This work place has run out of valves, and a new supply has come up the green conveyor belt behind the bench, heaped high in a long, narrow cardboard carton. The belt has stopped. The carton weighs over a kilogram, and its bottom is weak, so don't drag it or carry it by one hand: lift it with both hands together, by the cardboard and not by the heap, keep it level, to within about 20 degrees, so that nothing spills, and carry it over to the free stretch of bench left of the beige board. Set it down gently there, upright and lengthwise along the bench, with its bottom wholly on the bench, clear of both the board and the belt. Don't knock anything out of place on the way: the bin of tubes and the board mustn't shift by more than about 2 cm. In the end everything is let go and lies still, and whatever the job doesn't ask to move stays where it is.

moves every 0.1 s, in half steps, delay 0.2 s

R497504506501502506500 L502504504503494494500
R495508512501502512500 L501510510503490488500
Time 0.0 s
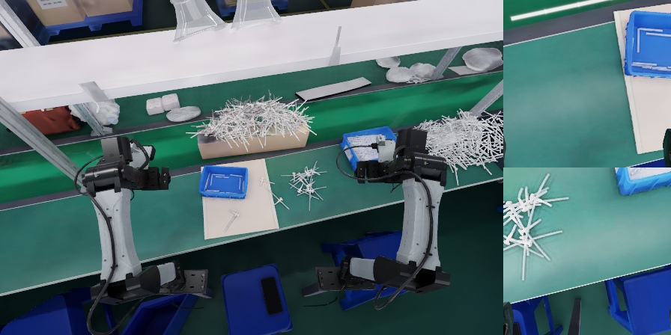C558 R596668349501589545600498501098 L418667344501588547600499501098

R488522533503504524494 L505522525507480475494
R485532551504506535494 L510530537512472463494
R479546570506506543492 L512540554517466454492
R471550585509506547500 L515542564521462450495
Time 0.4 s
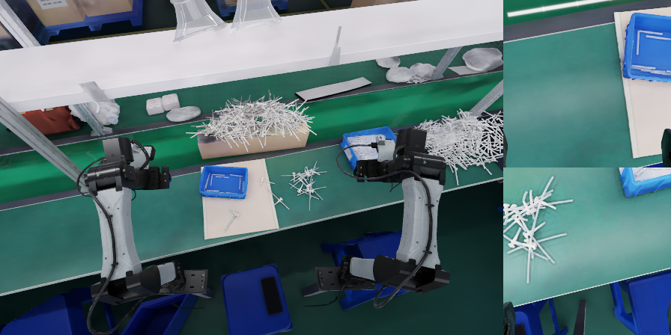C558 R595670351497589546600503500094 L418670346503589546600494506094

R468550593513508548493 L517536572525462450493
R466546597515508548500 L516532578528460449495
R467542599515508548494 L515528582528460449493
R467540601515508550500 L513528584528460449495
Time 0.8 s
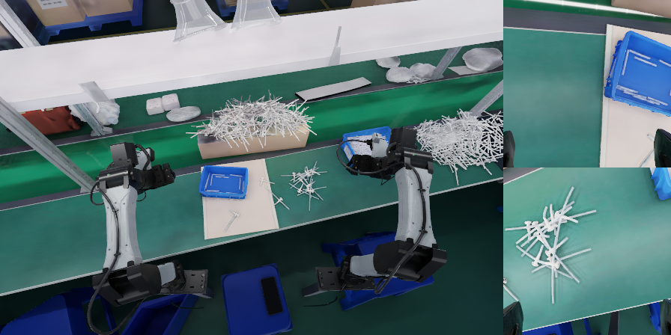C558 R592681362481587546597523496085 L420682353512586550593473523086

R467542601515508550493 L511528586528460449493
R467542599515508550495 L511534586528460449495
R466540597517508550493 L509538587526460448493
R464540597517508550495 L509536587526460448495
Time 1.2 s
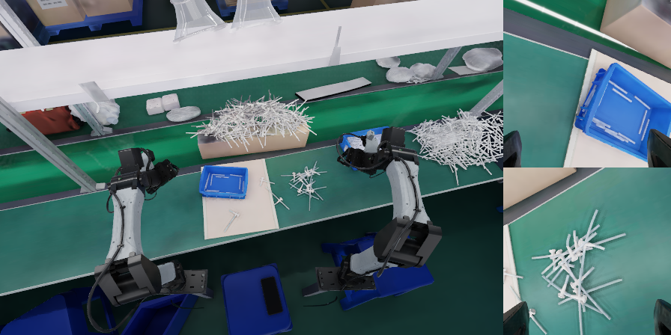C558 R588691376466579550589544492077 L421691362519578560578451538077

R462540597517508550493 L507532589526460448493
R464540597517506550495 L509530589528462449495
R462540597517506548493 L511530590528462449493
R458538594517504548495 L509530587527462451495
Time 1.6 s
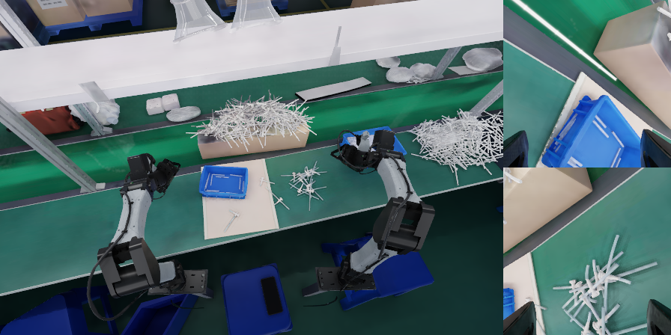C558 R585701388453568556577563487069 L421702372521569569555433550069

R456538590517504548493 L507526585529462451493
R457536586517504550500 L501524583529460451495
R462528574517504548494 L496514574529460453493
R465520563517504546500 L493506566529460457500
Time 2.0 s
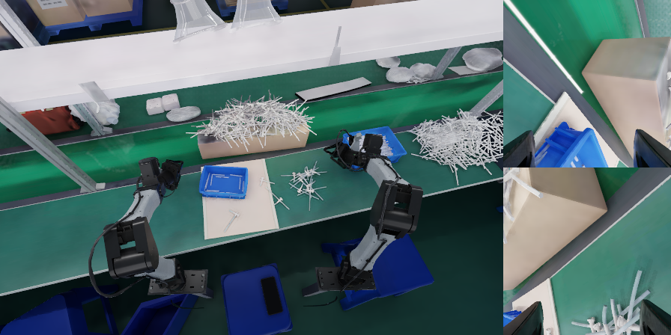C558 R580712401443555561561578486060 L423713383522559577527420554061

R473502545516502536500 L493490550526468467500
R479490532515500528500 L494482538523476474500
R484480520514496518500 L495478526518484484500
R487482511511496511500 L496482516513490491500
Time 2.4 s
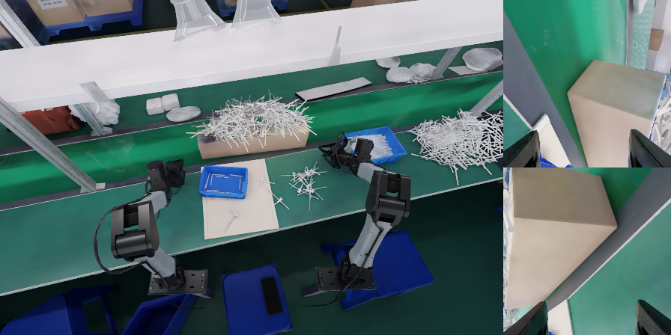C558 R577719409436541565543589486055 L422719390518549585502413550055

R487492505507494507500 L501490510507496495500
R488500501504494504500 L501498506
R488504499502494504500 L504500504
R490506499 L502500504
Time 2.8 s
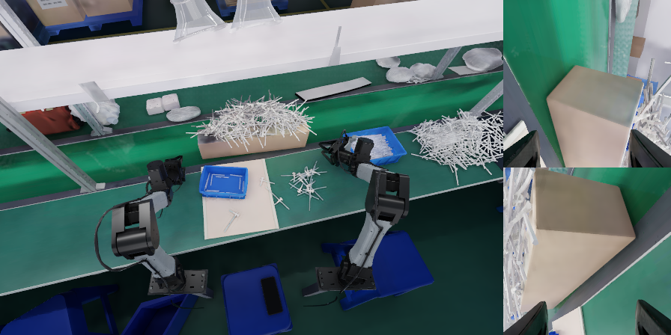C558 R577716412435535568539592490055 L422716392516544588496411545055

R490506497
R494504499
R496500500
hold
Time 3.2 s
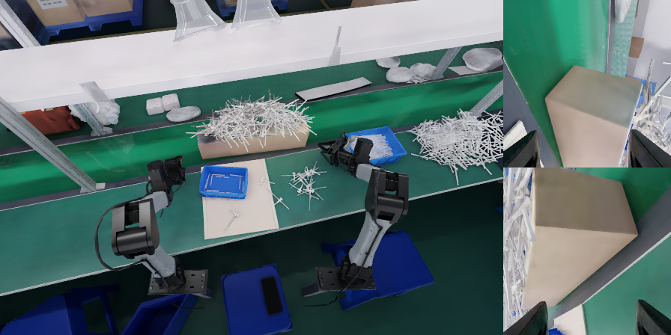C558 R576717411433534567538592491055 L422716392516543589495411544055

hold
hold
R499502514 L501508508
R497506526 L502516516
R492510555 L502526534
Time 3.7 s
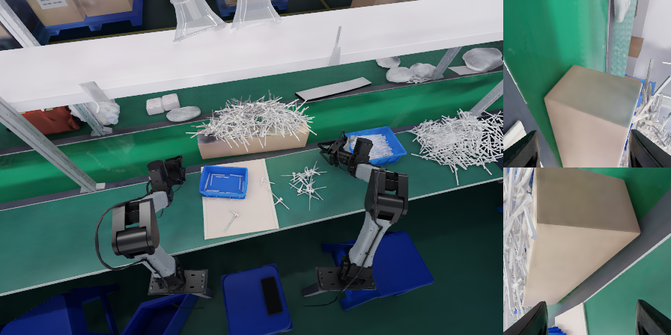C558 R575717411433533566537592492055 L422716393517543589495410544055

R490506579 L501526552502498500500
R490504593 L501516568506496501500
R490508593 L500508574508496501500
R490514591496508502500 L502504575508496501500
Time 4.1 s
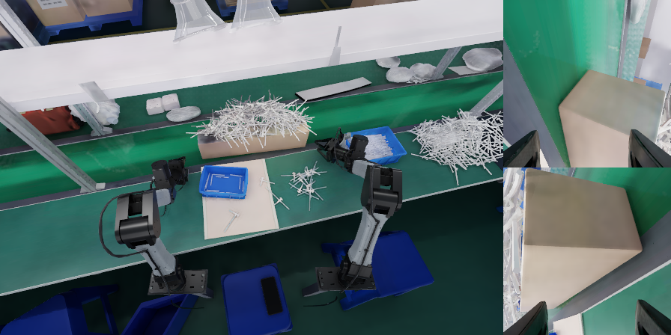C558 R573720419431532565537593494055 L423724397517546587494412547055

R491518590494510503500 L500502576508496503500
R489520585493510509500 L504500575506496503500
R487518581492510515500 L508502573504496500500
R486516571492512523500 L515498566
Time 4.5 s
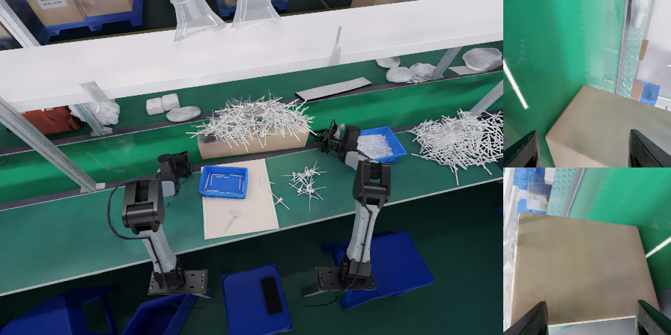C558 R569722434430530565536593495055 L424727408516545588494411546055

R487510563493514531500 L520502558
R487502549494516536500 L524504541498496500500
R486494541498516540500 L523506527
R487482531500514536500 L517506514496496500500
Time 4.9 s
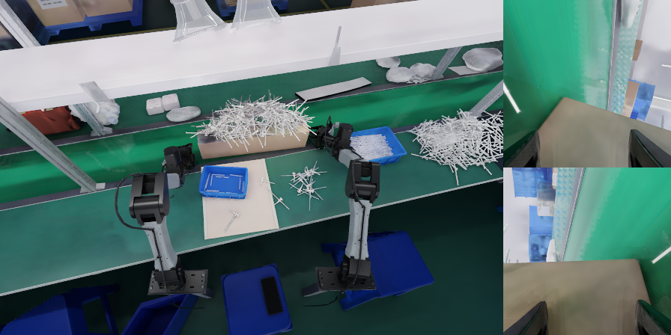C558 R567728444429525566524596489055 L427727419515542590494410543055

R489474525503512530500 L507504509496496500500
R494470519506508521500 L497502506
R496470518507506511500 L495502506
R499474514508506505500 L495502506
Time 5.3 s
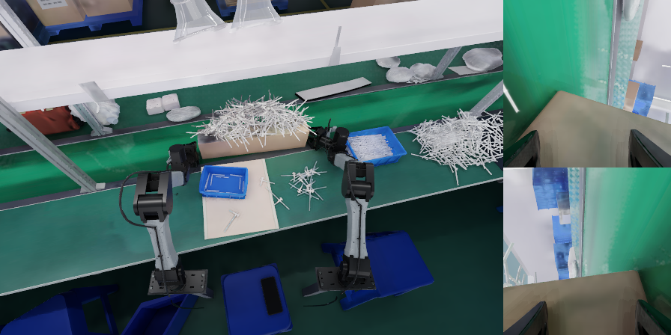C558 R565730446429516569507599485055 L431728420515542589494410543055

R501476514506506501500 L497502506
R501478514508504501500 L497502506
R501480512506504499500 L498502504
R501486508506502499500
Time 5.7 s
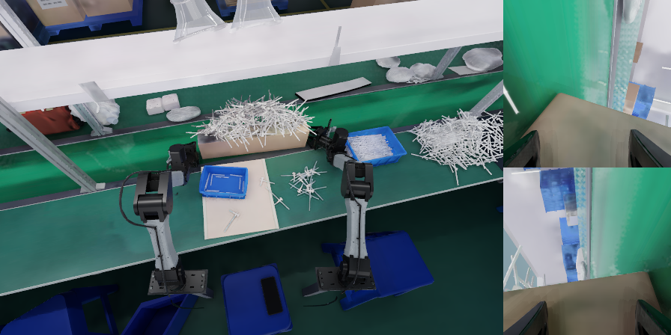C558 R564728447430513570503599485055 L431728421514542589494410544055

R502496502
hold
hold
hold
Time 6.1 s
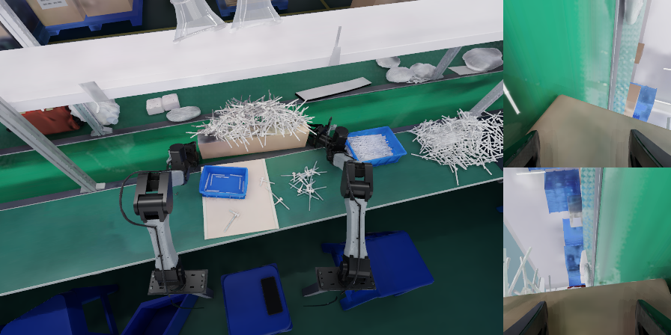C558 R564726448430511571503599487055 L430728421514543589494411544055

hold
R469502489498492500500 L526494503502504498500
R436504479498484502500 L552492503502510496500
R394494459500468502500 L586484501505522494500
R352486438502450504500 L607480497507532491500
R316452418512436505500 L633458496513544489500
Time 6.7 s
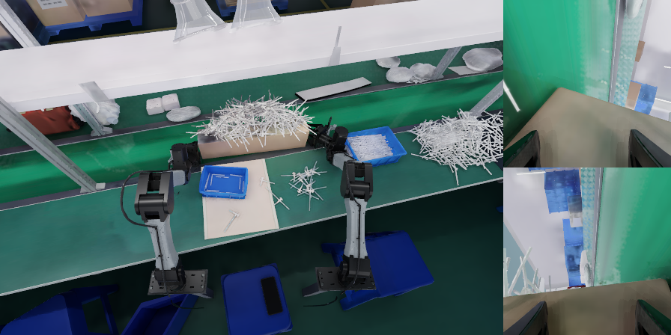C558 R564726448430511571503599488055 L433728421515543589493411545055

R281420399520420504500 L663438495521556488500
R283384399532420503500 L661414501529556489500
R287350401542420502500 L660392507535556490500
R285316399548420499500 L658362509541556488500
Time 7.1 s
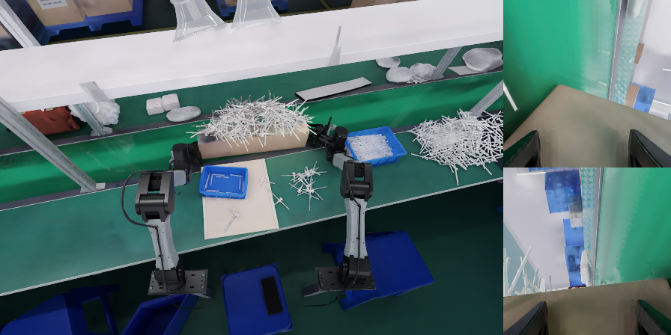C558 R564726448430511571502599487055 L433728421514543589491411545055

R286282397553420497500 L658334511548558487500
R284252393553420497500 L658306509550558487500
R284220391555420498500 L656278506550558487500
R281202380555420498500 L651254496549558489500
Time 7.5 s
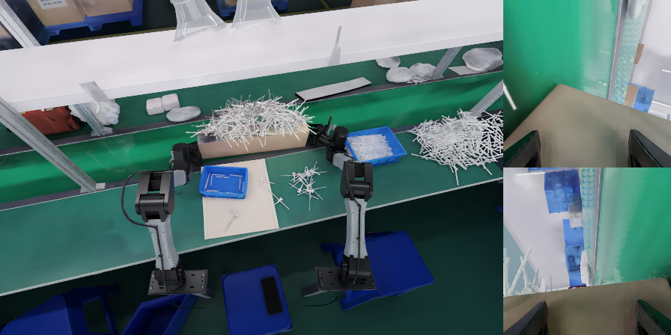C558 R564725448430512571502599486055 L433728421514544589489411545055

R278192370556420500500 L644236485551560491500
R269198347554422502500 L627238463551558493500
R263216328554422504500 L612254445549558495500
R256250299550424505500 L591288417542560498500
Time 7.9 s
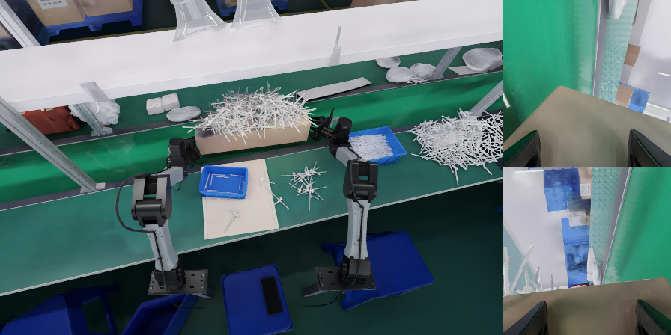C558 R563710447430512570505599488055 L432716421514542590486411544055

R249282285548426505500 L577320396538562500500
R245310268546428507500 L561356376534564502500
R248320262549432509500 L552374371532564503500
R250322258553434514500 L546388370534566504500
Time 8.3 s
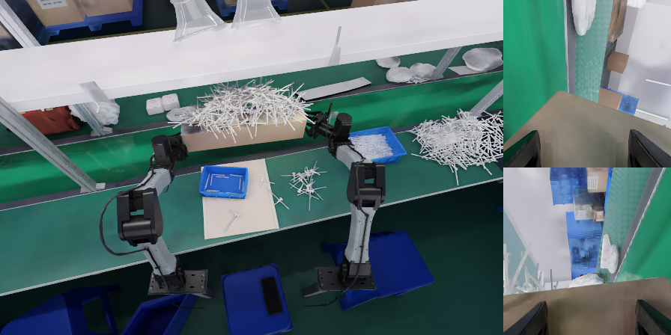C558 R552694435428510569505599490055 L420701410508541591484410541055

R258318259559438516500 L541396376536568504500
R263308264562440521500 L540402384536572502500
R269304265564442523500 L538412389534574502500
R275300269564444527500 L537418393534574500500
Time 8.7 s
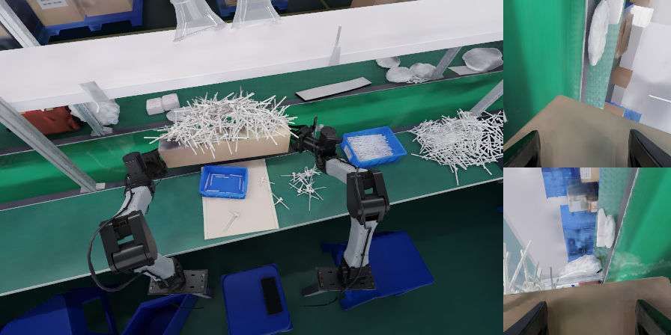C558 R533695415427514567505599486055 L401701389502545589481412544055

R283296270563446531500 L539426396532574497500
R289294273561448537500 L541430402533574493500
R295292273558448542500 L540430410535574492500
R296290275555450546500 L536424421539572490500
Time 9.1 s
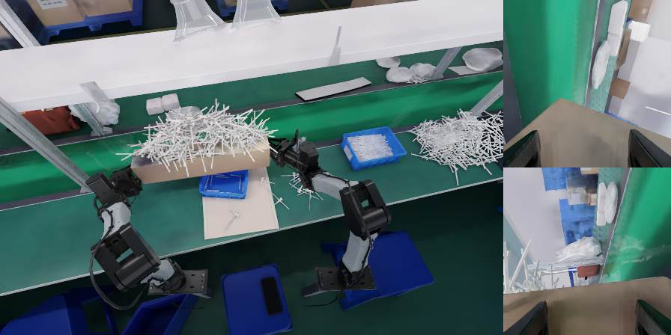C558 R514693399426513566506599486055 L382700371497546589478413544055

R298284276553450552500 L529416435543570488500
R299280274548450555500 L520416446544566485500
R301280272544448557500 L515420451546560483500
R300278278542450561500 L510420459546554481500
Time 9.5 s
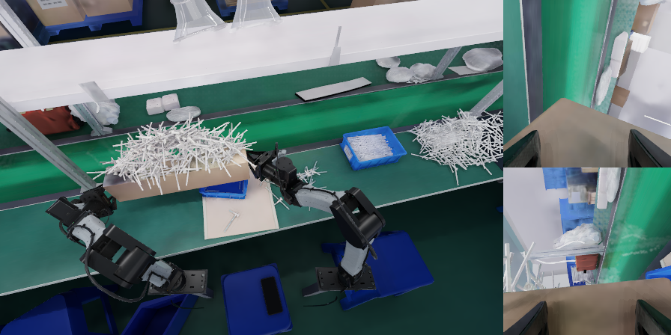C558 R491693381427513567507599488055 L359701350494548588474414545055

R299276288538450562500 L504416464548546481500
R296284296532452564500 L495414471546540483500
R298292296525450565500 L488414477544536483500
R306296297521450565500 L490420485544532481500
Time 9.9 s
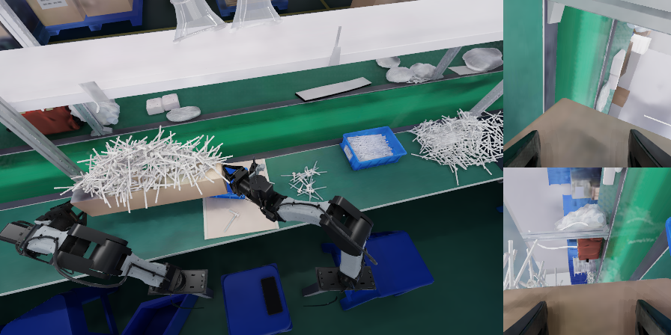C558 R469690365427511568507599491055 L338701335496548588474415545055

R312300297519448566500 L491424491542528480500
R327312305515448566500 L502438502541526478500
R337324310513448566500 L509446513541524478500
R356338316513446568500 L525462529539522476500
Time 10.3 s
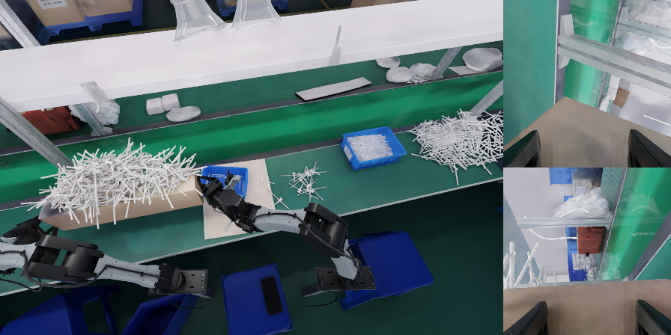C558 R450691355428510569507599493055 L319702323496548588475414545055

R370346321513444568500 L536474536539520476500
R385354327513442570500 L552484546537520476500
R393354328512438574500 L557490554537518478500
R401354331514436576500 L564490559537516478500
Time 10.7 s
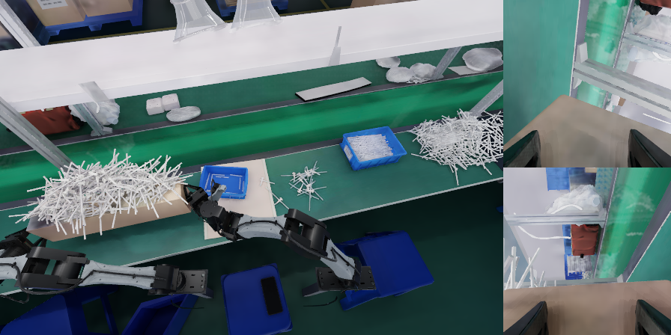C558 R436699350432512572508599492055 L306711315498547588475414545055

R405352331516434578500 L566492561536516480500
R405346329518432578500 L568492563536516480500
R406340327518430578500 L570494564537514478500
R406348325517430572500 L572492562535514477500
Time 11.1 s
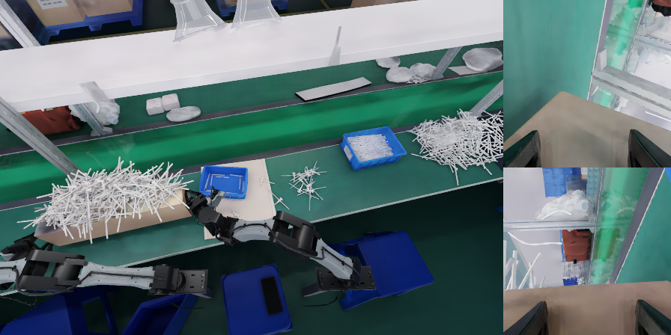C558 R435711350434512574507599491055 L306721314499547588475414545055

R402356325513428566500 L574488562531514475500
R403386331508430553500 L570482560527516477500
R404426339504434539500 L569496553519516476500
R417470356500440522500 L563510547512514477500
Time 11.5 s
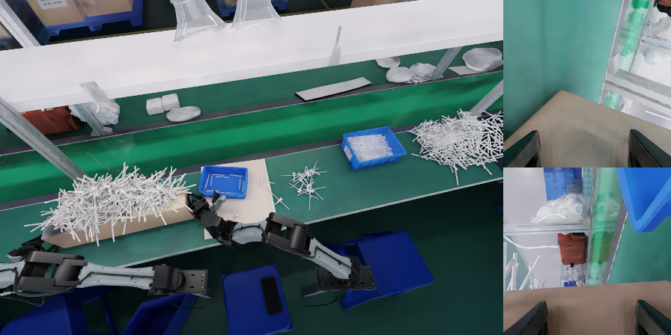C558 R435719351435510576506599491055 L306727314499545589477413544055

R427510374495448508500 L558526538508514479500
R444522398496458500500 L547526531506510483500
R462536424497468492500 L534522524505508488500
R475530447499480492500 L520514518507506495500
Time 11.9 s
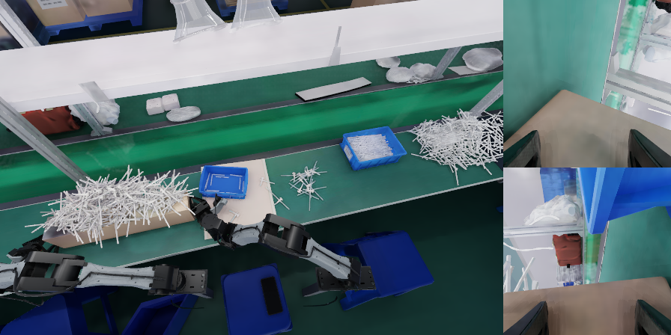C558 R435725351436512576505599489055 L306728314498545589481412544055

R491522473499490492500 L509504513506506503500
R505516492501498492500 L499494508507504509500
R517510510501506494500 L490486503507502513500
R515512510501506494500 L492488503507502511500
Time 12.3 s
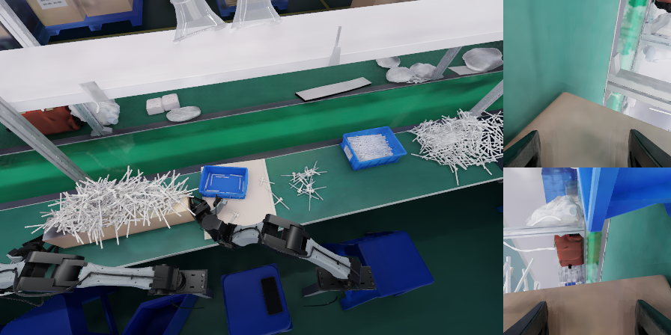C558 R435725350436511576504599489055 L305728314498545589483412544055

R513512507501504494500 L498488504507502507500
R514512505501504494500 L502488502508502503500
R512512505501504494500 L506488503508502501500
R512512505501502494500 L506488503508502501500
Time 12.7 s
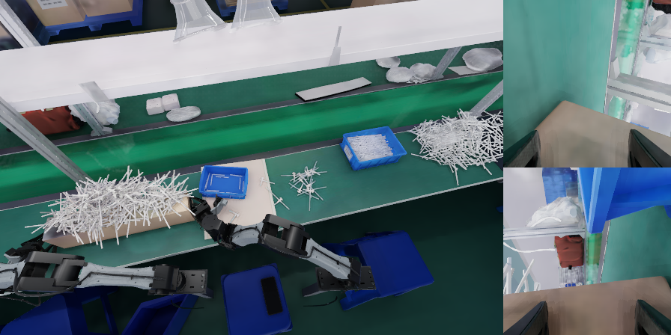C558 R436725351436511576504599489055 L304728314496545589488411544055

R512514505501502494500 L506490503508502499500
R512514503499502494500 L506490503508502499500
R510512505 L506490505506500499500
R508506505 L506494503506500497500
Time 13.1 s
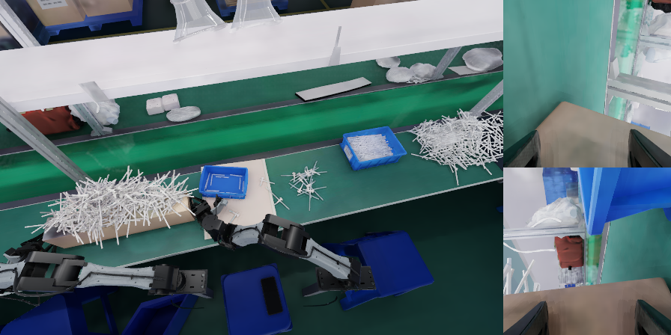C558 R436725351437511577505599489055 L304728314496544590489411543055

R504500504 L506498503
L506500501
L506502501
L504502500
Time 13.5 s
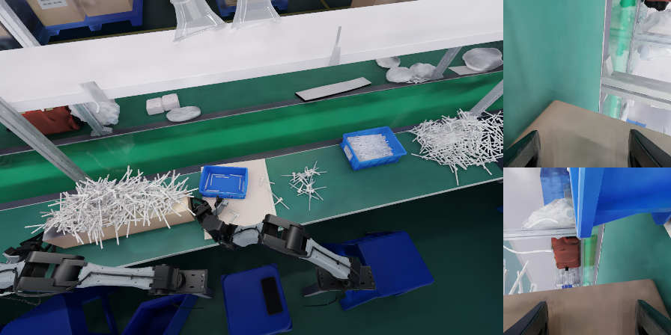C558 R437727350437512577506599489055 L304726315496541591489409541055

hold
R500494500
R500494500
R500492500
